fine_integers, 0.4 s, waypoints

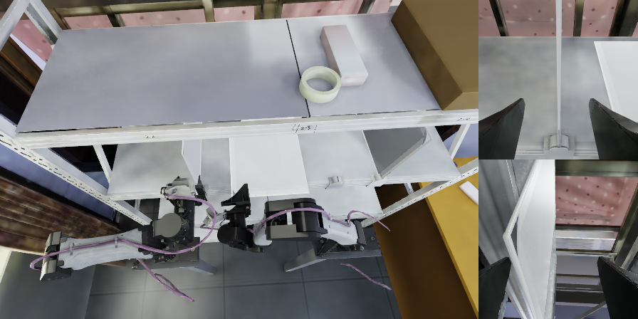R 192 33 30, 100 5 -5, 5 0 100, 86. L 186 208 194, 100 0 2, 0 -100 0, 64. Camera -120 50 884, 47 -1 -88, -5 -100 -2
19207,3275,2989,12230,12831,12162,8607,18647,20783,19450,-21986,-7,-22389,6429

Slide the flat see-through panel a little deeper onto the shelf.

19111,-673,1607,16729,11856,14327,8665,18648,20770,19435,-21982,15,-22369,6386
